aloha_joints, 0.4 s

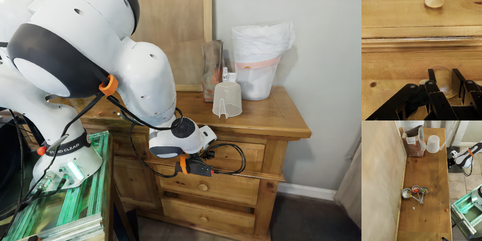R joints -61 61 34 -140 -23 195 -73, 471 4 -181, 35 47 -81, -81 59 0, 28. Camera 234 -586 355, 23 85 -47, 95 -31 -10
[-1.072, 1.067, 0.600, -2.444, -0.394, 3.397, -1.283, 0.32]

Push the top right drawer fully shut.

[-1.331, 0.929, 0.692, -2.579, -0.460, 3.269, -1.322, 0.80]
